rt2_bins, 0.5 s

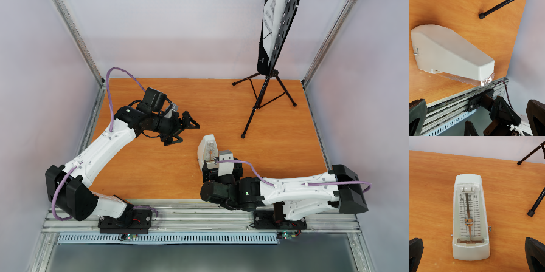R 167 -56 197, 90 19 -39, 21 -98 1, 92. L 257 57 247, 15 -72 -68, 16 -66 74, 91. Camera -172 6 942, 51 -1 -86, 0 -100 1

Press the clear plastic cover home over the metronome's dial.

1 128 128 128 128 128 128 0 128 128 128 128 128 128 0
